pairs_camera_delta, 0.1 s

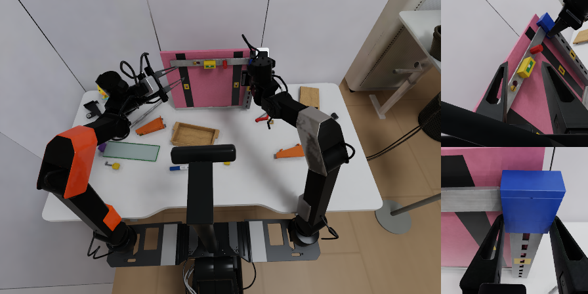R 119 -279 806, -3 -70 72, 100 -1 3, 40. L -124 -217 677, 85 -50 14, 45 85 28, 32. Camera 806, -1 -49 -87

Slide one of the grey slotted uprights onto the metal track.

R: position x=-2 y=-1 z=-2 rotation rx=-0.3 ry=-0.1 rz=+0.0 grip=-13 | L: position x=+0 y=+0 z=+0 rotation rx=+0.1 ry=+0.0 rz=+0.0 grip=+1
